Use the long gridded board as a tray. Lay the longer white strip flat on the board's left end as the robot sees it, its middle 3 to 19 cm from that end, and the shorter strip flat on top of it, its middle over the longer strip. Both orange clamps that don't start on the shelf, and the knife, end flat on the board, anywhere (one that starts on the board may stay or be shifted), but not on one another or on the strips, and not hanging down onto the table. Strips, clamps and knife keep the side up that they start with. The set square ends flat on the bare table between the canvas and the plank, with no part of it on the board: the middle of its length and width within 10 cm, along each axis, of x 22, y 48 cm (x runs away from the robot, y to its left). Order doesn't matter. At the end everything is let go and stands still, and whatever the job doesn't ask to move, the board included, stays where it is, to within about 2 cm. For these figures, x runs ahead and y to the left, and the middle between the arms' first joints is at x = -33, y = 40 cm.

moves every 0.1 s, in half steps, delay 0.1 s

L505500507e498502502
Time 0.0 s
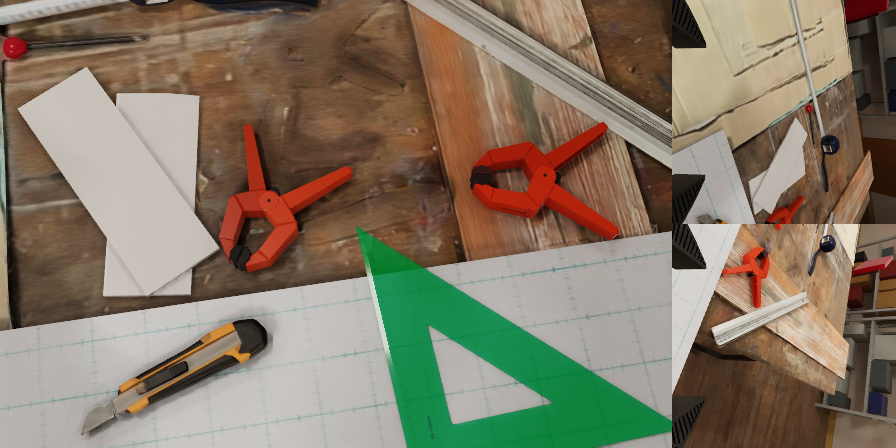C570 R613658304455556569585502553108e602634183 L395662265517558580598500478108e446641161

L520504526500508500500e488504508
L541506552500516498500e472508519
L562510574500522498500e460510529
L580514586498528500500e453510536
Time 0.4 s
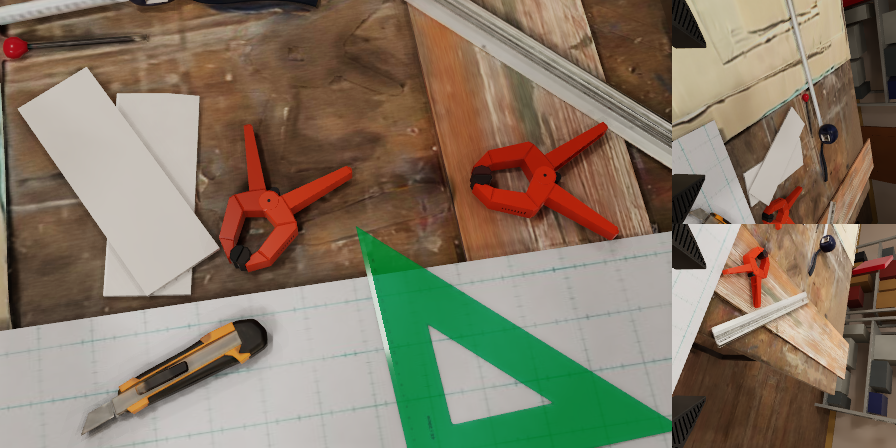C570 R613658304455556569585502553108e602634183 L401663272523558578596500472108e443642164

L602514590496534501500e445510545
L616516588495538503500e440506550
L626522578493540505500e438502552
L631530560491540506500e439498554
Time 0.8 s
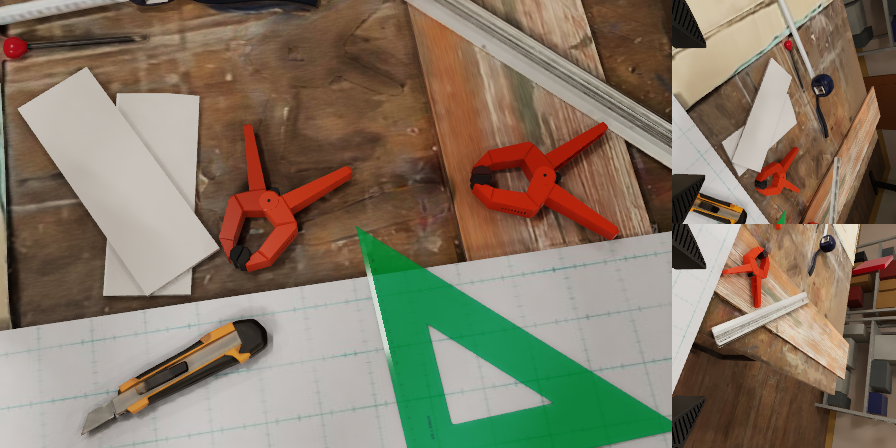C570 R613658304455556569585502553108e602634183 L421667290540562568586500450108e432643173

L629536542488542510500e441494554
L620542520487540514500e442488552
L607546503487536516500e447484547
L592552486485534516500e451482544
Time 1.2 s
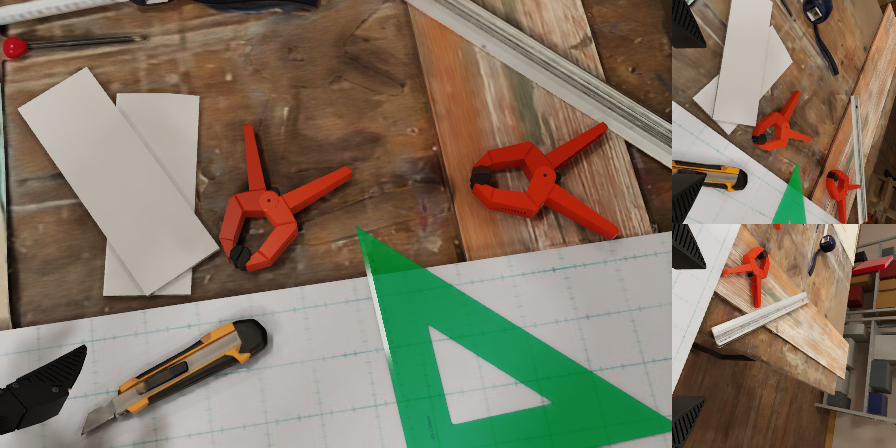C570 R613658304455556569585502553108e602634183 L446675297551571549569501428108e420642183

L573550477485530516500e456480541
L552548473487524516500e464480532
L536542472489518514500e471482525
L523532476492514511500e479486516
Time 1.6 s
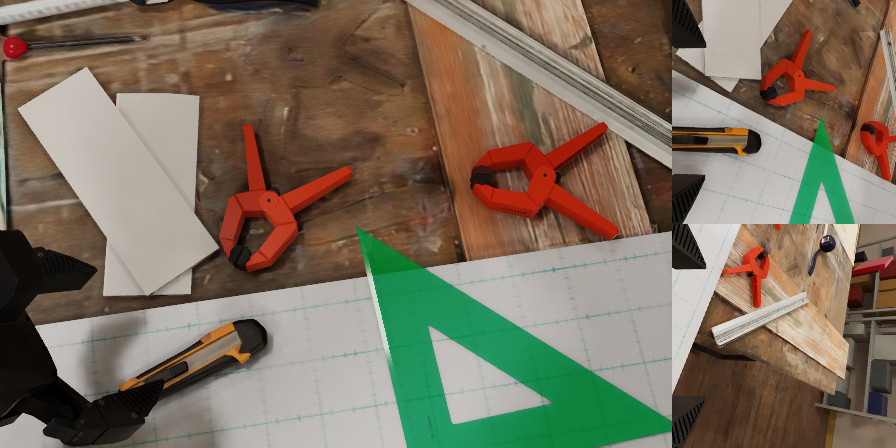C570 R613658304455556569585502553108e602634183 L459685292550581532554500416108e411638190

L513518486497508508500e488492510
L505506495e495496505
hold
hold
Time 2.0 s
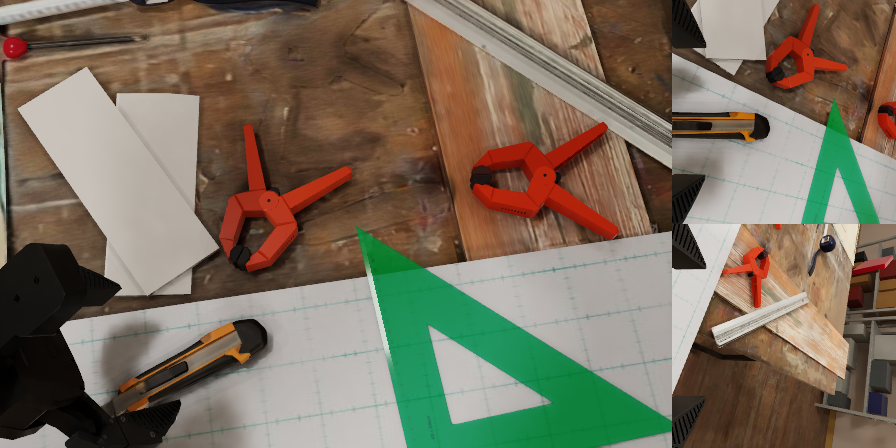C570 R613658304455556569585502553108e602634183 L461689289547584527550500413108e409636192

hold
hold
L503504496500502500460
L506508491500502500460
L504512487498502500460
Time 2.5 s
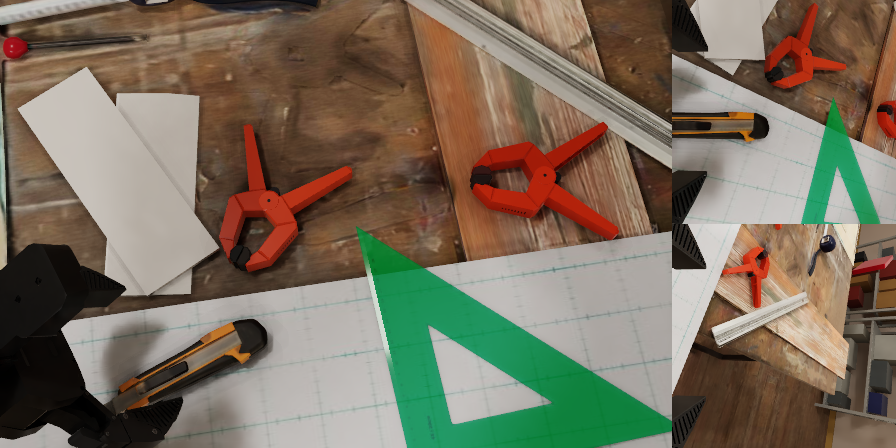C570 R613658304455556569585502553108e602634183 L462689289548584527549500413096e409636192

L507512485498502500460
L507512485500500500475
L507512485500500500486
L504520491500500500495
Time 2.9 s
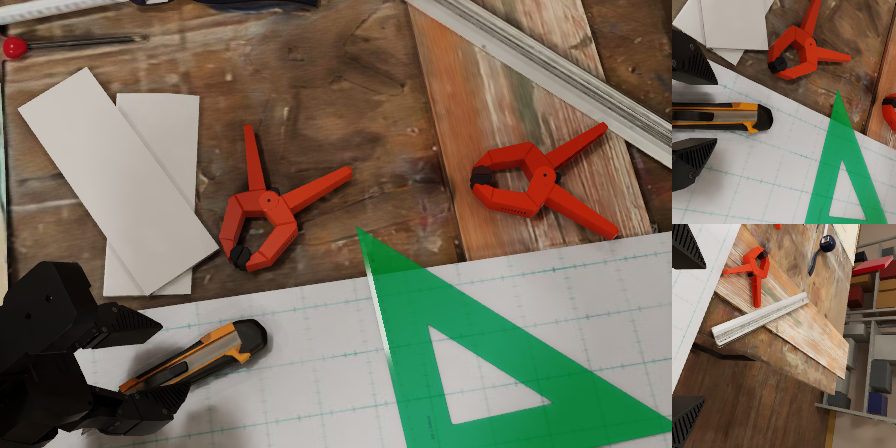C570 R613658304455556569585502553108e602634183 L463691287548584527549500413050e409636190

L500526498
L501530496
L501522496
L501516496
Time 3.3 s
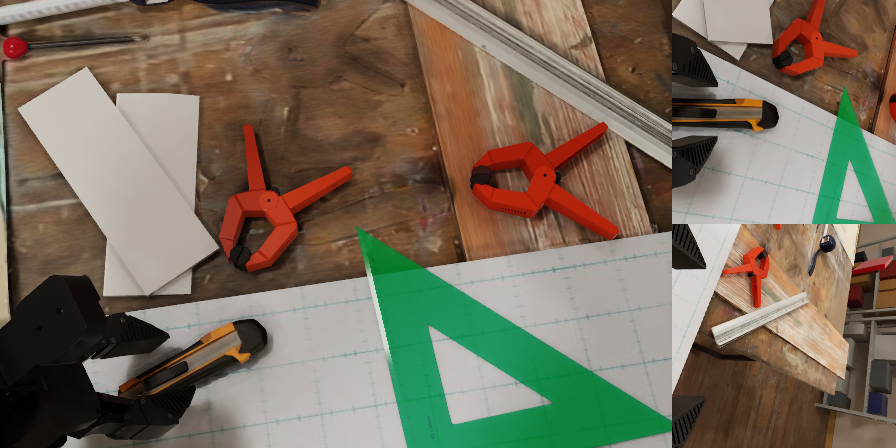C570 R613658304455556569585502553108e602634183 L463695286548584527549501413048e410636189

L500514498
L500510498498500500466
L500506498498500500466
L500502500500500500475
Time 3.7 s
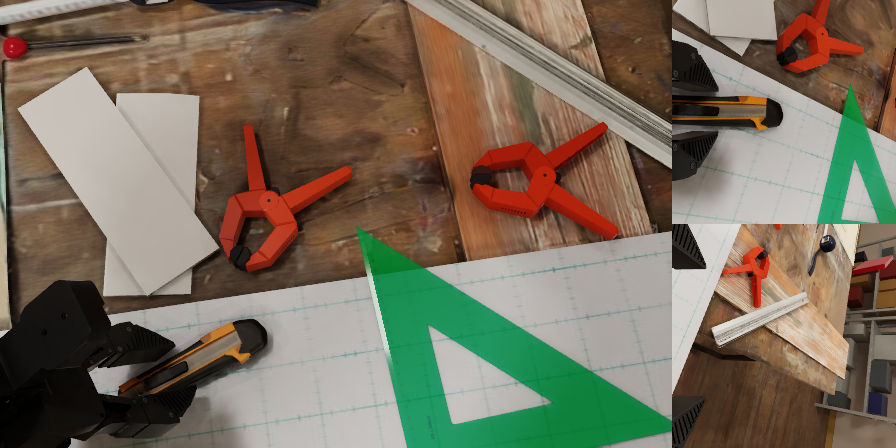C570 R613658304455556569585502553108e602634183 L463697286548584526549500413034e410637188

L500502502500500500485
L500482502500500500485
L500462500500500500485
L500448502
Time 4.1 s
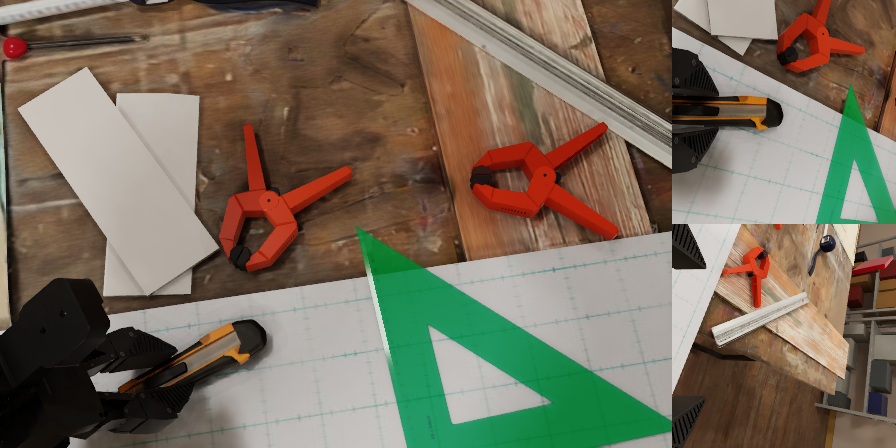C570 R613658304455556569585502553108e602634183 L463696285548584526549499413030e410636189

L499446504
L499466504
L501486504
hold
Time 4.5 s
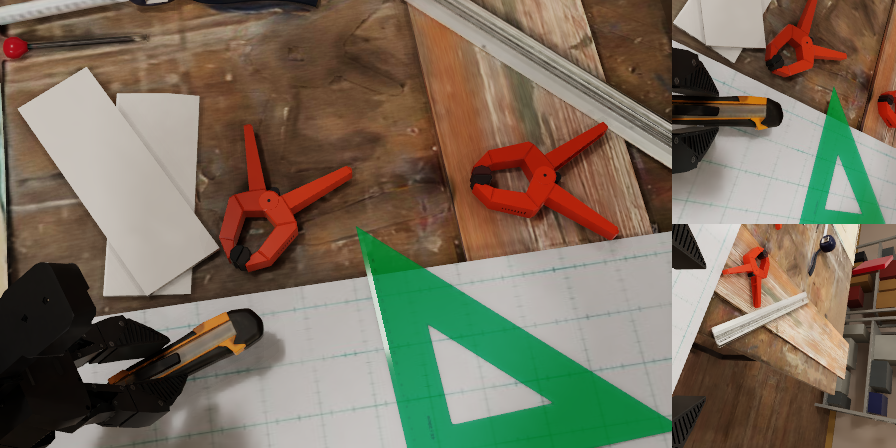C570 R613658304455556569585502553108e602634183 L463688286548584526549500413030e409635190

hold
L508498503500504498490e501502504
L527498509501512494490e503508517
L550500513504522491490e508516532
L574498517504534487490e511522549
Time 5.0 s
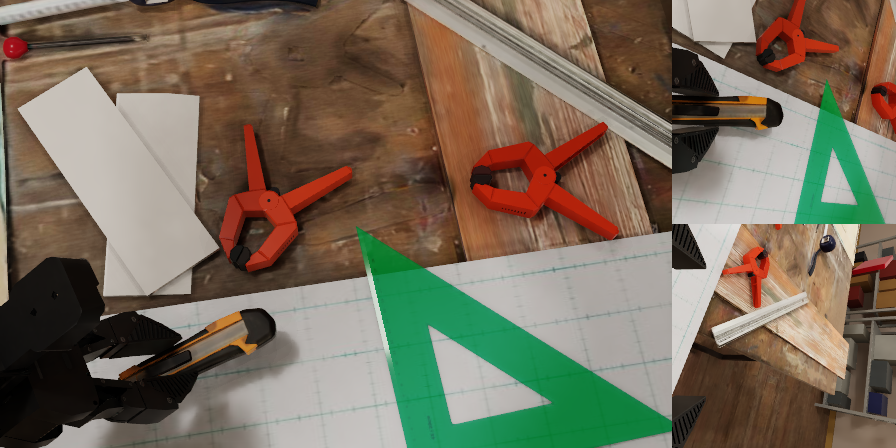C570 R613658304455556569585502553108e602634183 L467688287552582524543499410030e409636193

L589498516505544485490e514524568
L591496512504552487490e516522582
L589498502506560491490e518518593
L578500496507564495490e519508599
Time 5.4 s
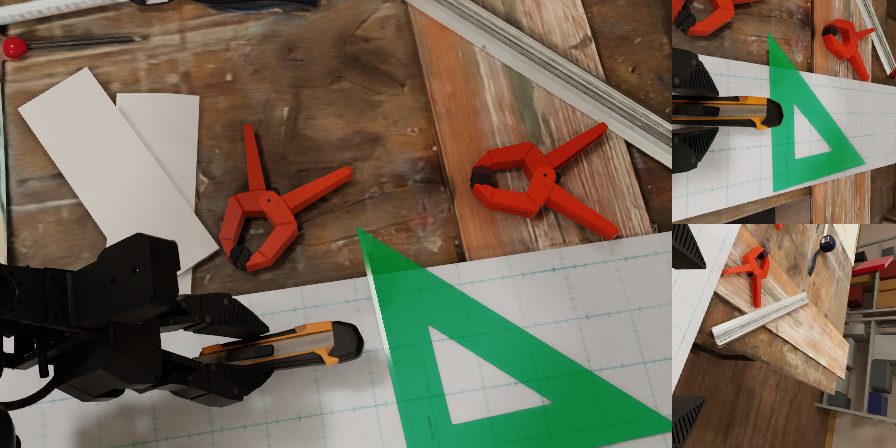C570 R613658304455556569585502553108e602634183 L486687288565576505509499400030e412640207

L559506488506566501490e518500601
L537512488507564507490e516490601
L516514491506560511490e515482594
L497516493505556515490e515478584
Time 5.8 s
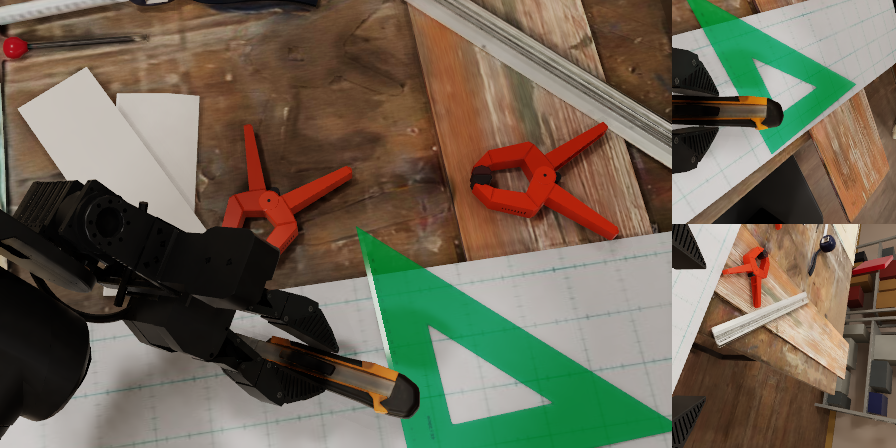C570 R613658304455556569585502553108e602634183 L496688284559577478462503408030e415640226

L484514497505546517490e512478569
L482510501503534515490e509480550
L487506504503520509490e504486531
L495502503502506502490e502494513
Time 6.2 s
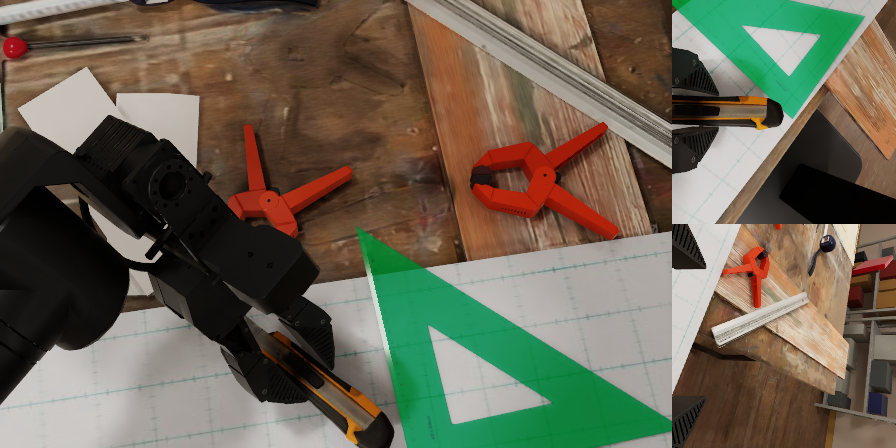C570 R613658304455556569585502553108e602634183 L494691283542583465436500423030e417637238

hold
hold
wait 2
L500512500
L500524500
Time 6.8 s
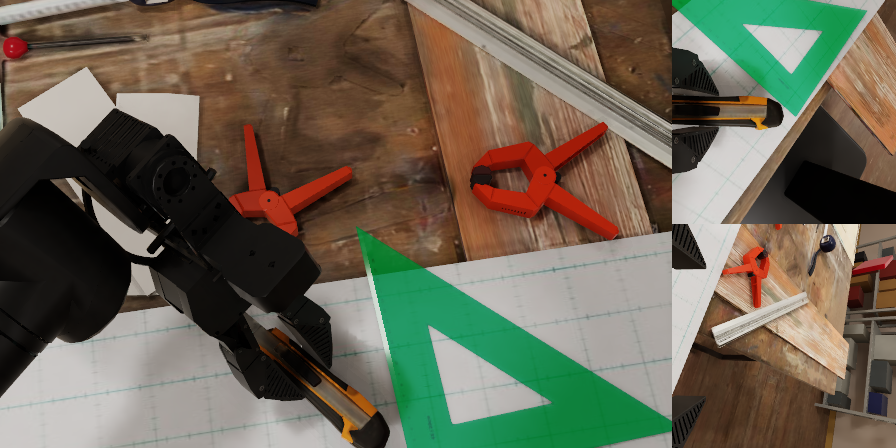C570 R613658304455556569585502553108e602634183 L493691283541584465435500424030e418636240

L500530498
L502522498e491484515
L500516498e487478518
L491512503
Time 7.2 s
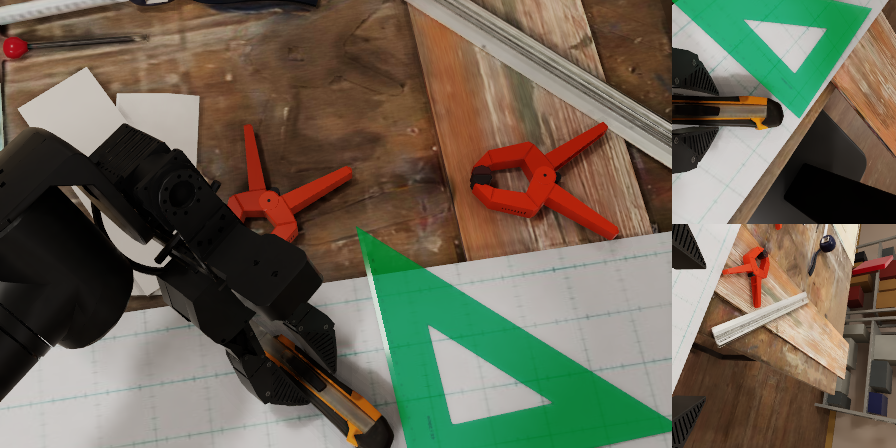C570 R613658304455556569585502553108e602634183 L494696283542583464435501424030e417635240

L498508500500502502518
L500502500500500500518
L500498502500500500514e492486511
L500500502500500500506e490482512
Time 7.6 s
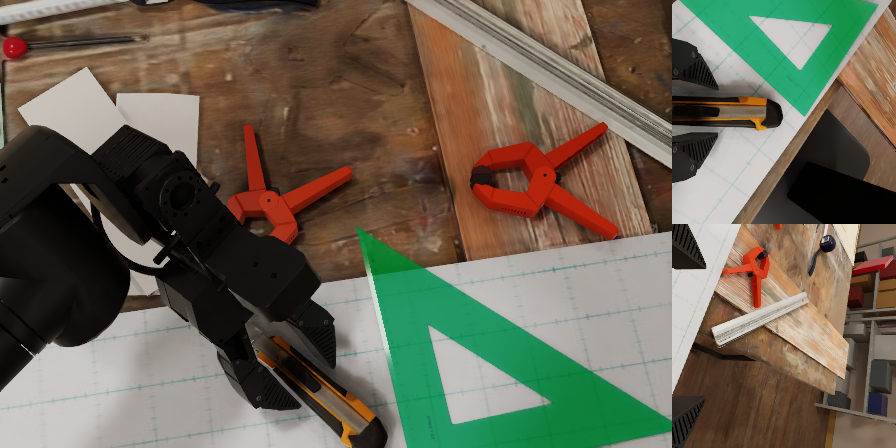C570 R613658304455556569585502553108e602634183 L494697283542583464435500424043e416633242

L496482501
L498462500
L500450502502500500540
L499450504502500500540
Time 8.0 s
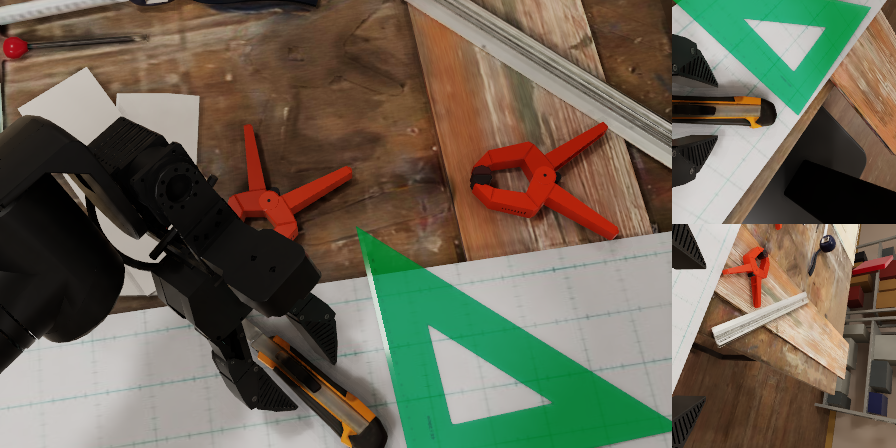C570 R613658304455556569585502553108e602634183 L493692283541584464435499424051e414631243

L502470502500500500540e486476512
L502490502500500500522e490480512
L496500501500502500511
hold
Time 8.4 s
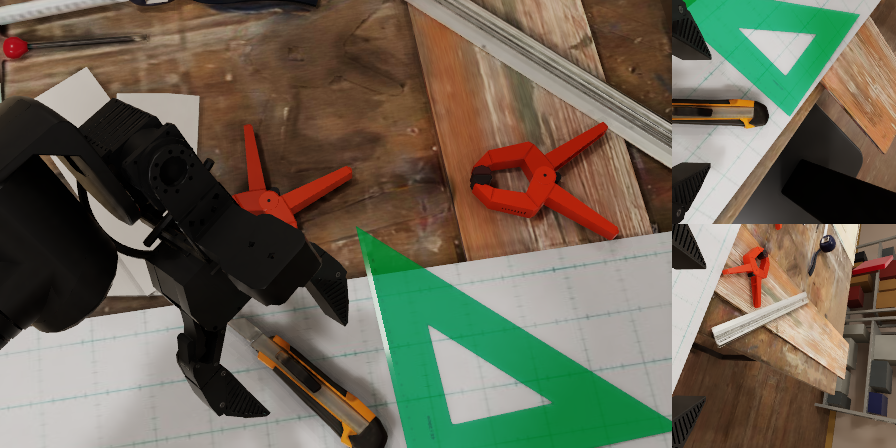C570 R613658304455556569585502553108e602634183 L493687283541584464434500424095e412628244

hold
hold
hold
hold
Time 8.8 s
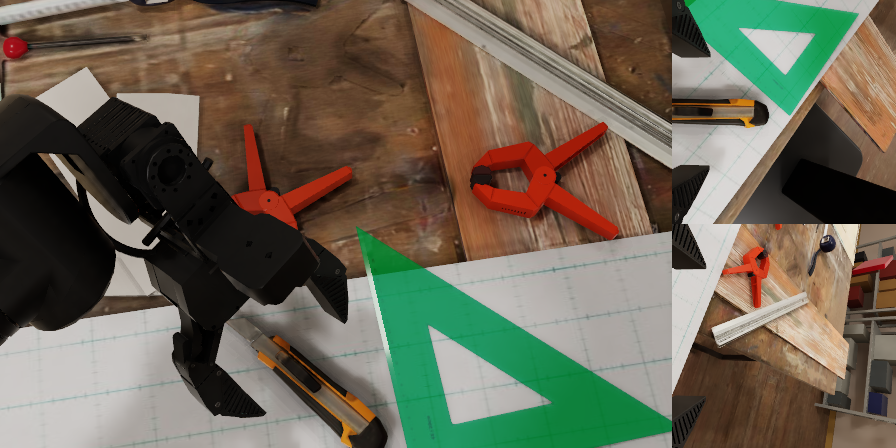C570 R613658304455556569585502553108e602634183 L493687283541583464434500425097e412627244

hold
hold
L493506515506500503500e502498502
L474518556517502507500e506496513
L447530602530504514500e513492527
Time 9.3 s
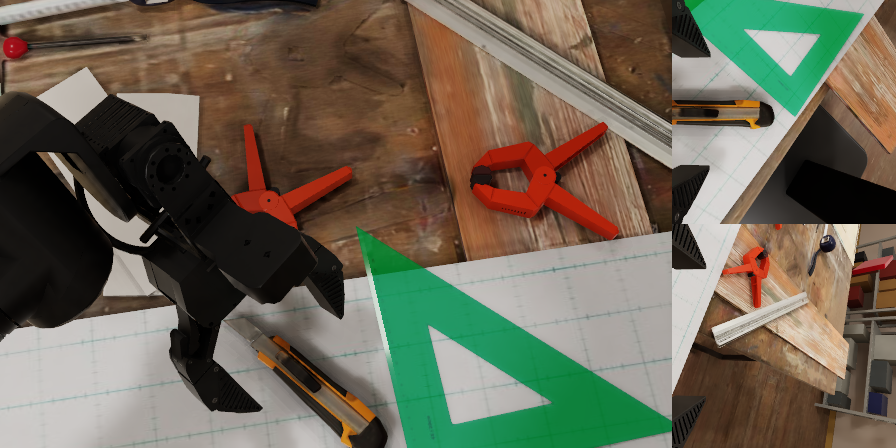C570 R613658304455556569585502553108e602634183 L491688286540585467434501425097e412627245

L417536635537506521500e520486536
L392534645538510527500e525482543
L377530638535512533500e526478545
L373522615526514533500e527476543
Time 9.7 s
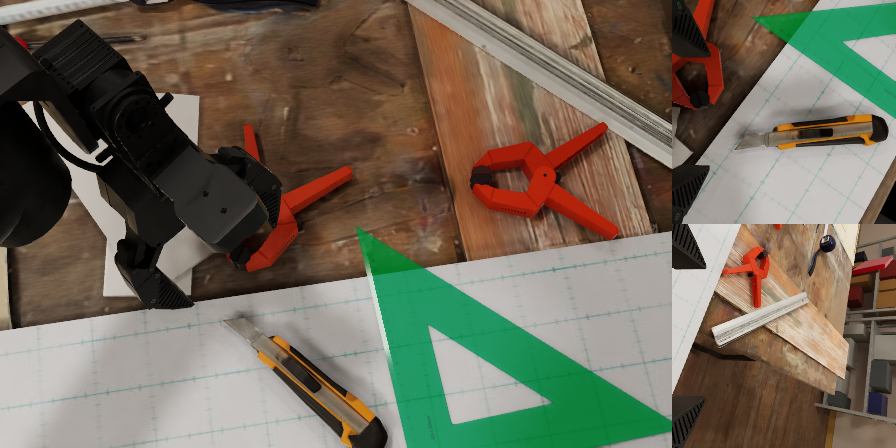C570 R613658304455556569585502553108e602634183 L472696313522597489427508432097e416624252

L383512584517514530500e523478539
L406506556510510524500e519482530
L444502530503506515500e513488519
L482500511e506494509
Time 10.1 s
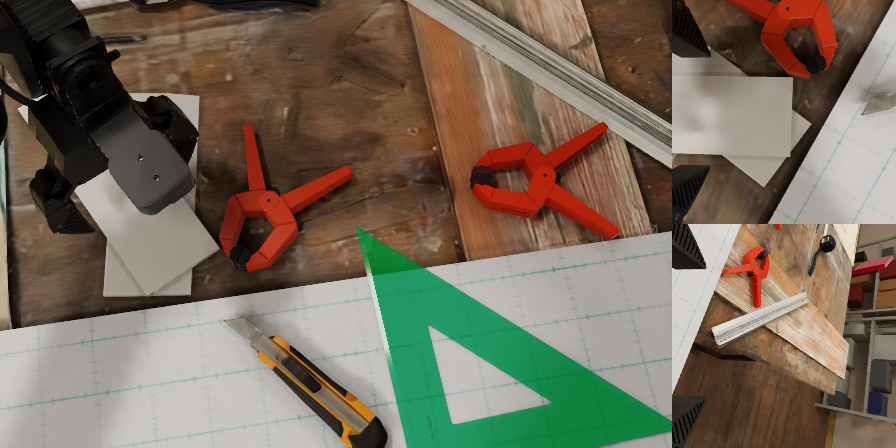C570 R613658304455556569585502553108e602634183 L450699328501600499420500440097e420620259

hold
hold
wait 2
L502512502
L499524506
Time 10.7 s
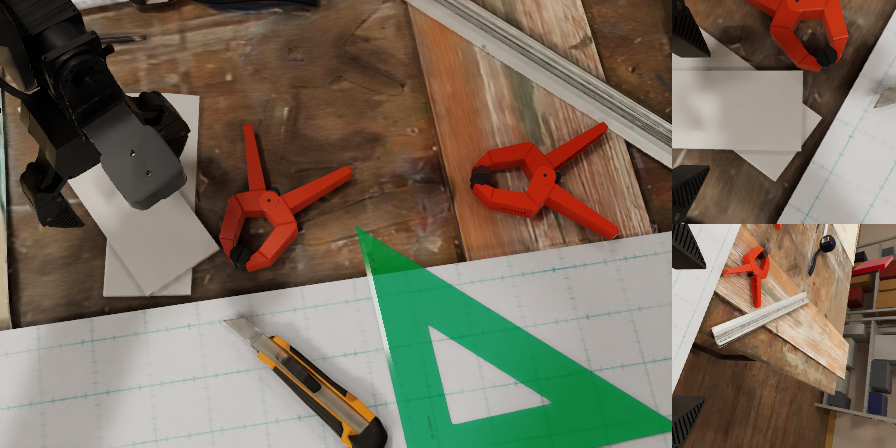C570 R613658304455556569585502553108e602634183 L449700329500600499420500440097e421619260

L496518501
L496516501
L495524505
L498518502
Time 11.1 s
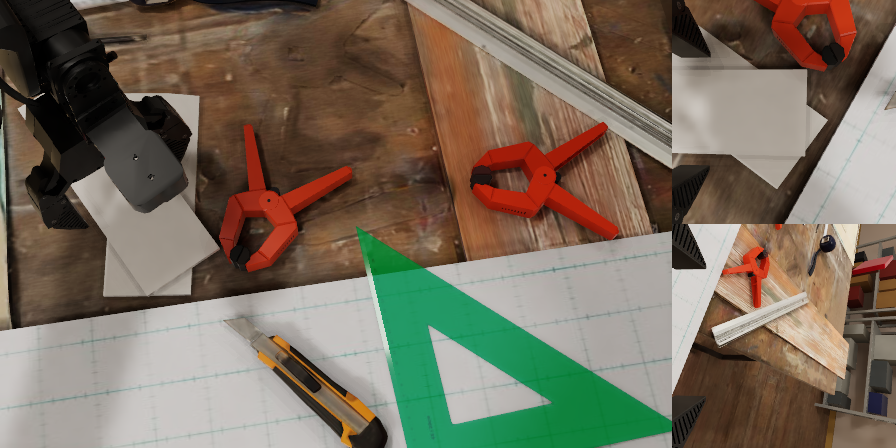C570 R613658304455556569585502553108e602634183 L448704330500600500420500440097e423620261

L498504500
hold
L500506500
L500512500
